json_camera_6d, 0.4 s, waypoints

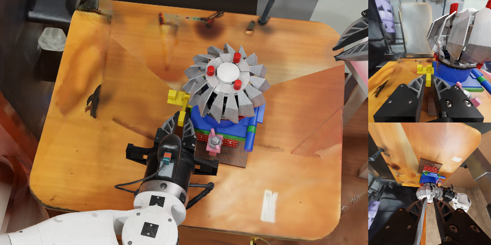R 235 -112 766, -76 33 55, 11 91 -40, 16. L -5 -4 884, 19 -72 66, 98 19 -8, 10. Camera 924, 0 -39 -92
{"right": {"position": [0.235, -0.112, 0.766], "rotation": [0.638, 0.242, 0.731, 0.110, 0.911, -0.398], "gripper": 0.016}, "left": {"position": [-0.005, -0.004, 0.884], "rotation": [0.069, -0.665, -0.744, 0.978, 0.190, -0.080], "gripper": 0.010}}

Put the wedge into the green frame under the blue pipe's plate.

{"right": {"position": [0.235, -0.112, 0.766], "rotation": [0.638, 0.242, 0.731, 0.110, 0.911, -0.398], "gripper": 0.016}, "left": {"position": [-0.004, -0.009, 0.888], "rotation": [0.060, -0.672, -0.738, 0.978, 0.186, -0.090], "gripper": 0.000}}
